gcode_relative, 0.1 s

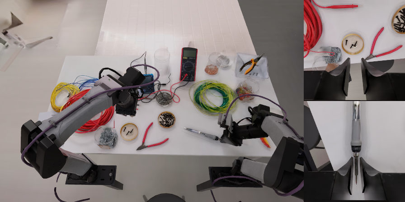R 157 -276 26, 13 66 -74, 94 -31 -11, 13. L 228 143 146, 29 -4 -96, -15 -99 0, 23. Camera -99 26 843, 49 3 -87, 2 -100 -2

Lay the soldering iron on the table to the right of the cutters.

T1 G91 G1 X-0.2 Y0.0 Z-1.9 A0.0 B0.0 C0.0 S0.4
T2 G91 G1 X0.0 Y0.0 Z0.0 A0.0 B0.0 C0.0 S22.8
